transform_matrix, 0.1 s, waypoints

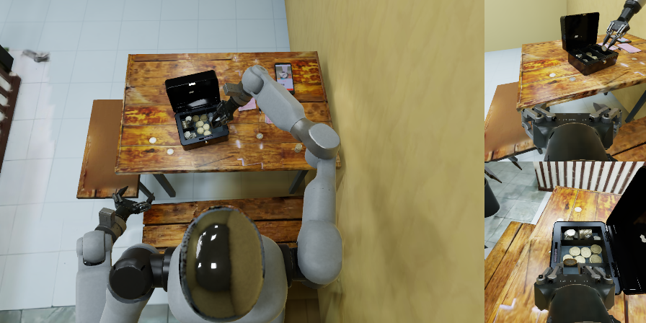R 594 62 96, -14 57 -81, 97 24 1, 31. L 309 339 110, 79 -22 -57, -28 -96 -2, 102. Camera -41 -23 1238, 37 -2 -93, -3 -100 1
right matrix: -0.201 0.970 -0.138 0.594 0.781 0.243 0.575 0.062 0.591 0.007 -0.807 0.096; gripper: 0.031
left matrix: 0.540 -0.280 0.794 0.309 -0.173 -0.960 -0.221 0.339 0.824 -0.018 -0.567 0.110; gripper: 0.102

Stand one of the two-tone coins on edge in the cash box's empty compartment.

right matrix: -0.184 0.973 -0.141 0.600 0.778 0.232 0.584 0.060 0.601 -0.002 -0.799 0.094; gripper: 0.000
